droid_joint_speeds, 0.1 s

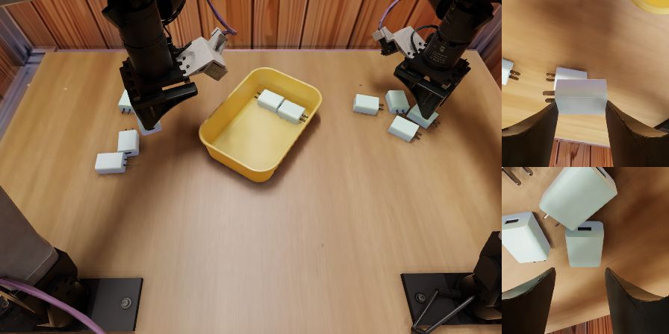R joints 0 117 90 -64 1 -43, 356 -336 48, -1 -1 -100, 68 -73 0, 50. L joints -23 104 84 -70 0 45, 296 212 101, 1 0 -100, -93 -38 -1, 47. Camera -59 40 504, 51 -1 -86, -2 -100 1

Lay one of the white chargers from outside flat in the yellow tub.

[0.00, 0.00, 0.00, 0.00, 0.00, 0.00, 0.43, -0.64, 0.54, 0.81, -0.35, 0.02, -1.52, 0.61]
